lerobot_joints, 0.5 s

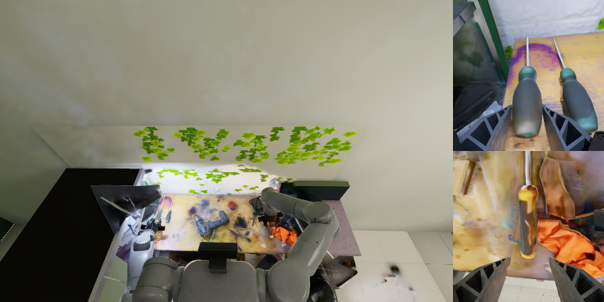R joints -3 -48 -37 -83 145 54 -44, 366 -260 92, -20 -13 -97, 22 -97 8, 40. L joints 106 -60 -101 -76 -19 9 -13, 416 449 35, 82 7 -57, 0 -99 -12, 31. Camera -103 -43 1277, 67 4 -74, 3 -100 -3
{"right_j1.pos": -3.0, "right_j2.pos": -47.6, "right_j3.pos": -36.7, "right_j4.pos": -83.3, "right_j5.pos": 144.9, "right_j6.pos": 53.7, "right_j7.pos": -43.7, "right_grip.pos": 51, "left_j1.pos": 106.5, "left_j2.pos": -59.9, "left_j3.pos": -100.6, "left_j4.pos": -76.1, "left_j5.pos": -19.0, "left_j6.pos": 9.2, "left_j7.pos": -13.2, "left_grip.pos": 39}

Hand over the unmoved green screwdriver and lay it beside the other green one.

{"right_j1.pos": -0.7, "right_j2.pos": -48.8, "right_j3.pos": -40.8, "right_j4.pos": -83.5, "right_j5.pos": 145.1, "right_j6.pos": 52.3, "right_j7.pos": -40.8, "right_grip.pos": 50, "left_j1.pos": 103.9, "left_j2.pos": -60.6, "left_j3.pos": -98.9, "left_j4.pos": -71.0, "left_j5.pos": -18.2, "left_j6.pos": 6.2, "left_j7.pos": -13.5, "left_grip.pos": 0}
